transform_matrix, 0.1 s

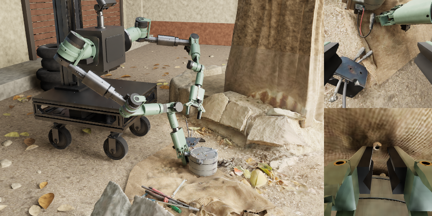R 498 -61 23, 35 -6 -94, 18 98 0, 16. L 481 139 224, 3 -63 -78, -68 -58 45, 75. Camera 941 -1674 962, -32 88 -34, 94 34 0
right matrix: -0.921 0.179 0.346 0.498 0.167 0.984 -0.064 -0.061 -0.352 -0.001 -0.936 0.023; gripper: 0.016
left matrix: 0.733 -0.679 0.029 0.481 -0.514 -0.581 -0.631 0.139 0.445 0.448 -0.775 0.224; gripper: 0.075

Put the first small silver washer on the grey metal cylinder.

right matrix: -0.922 0.179 0.345 0.498 0.167 0.984 -0.064 -0.061 -0.350 -0.001 -0.937 0.022; gripper: 0.002
left matrix: 0.732 -0.681 0.032 0.483 -0.515 -0.584 -0.627 0.139 0.446 0.443 -0.778 0.224
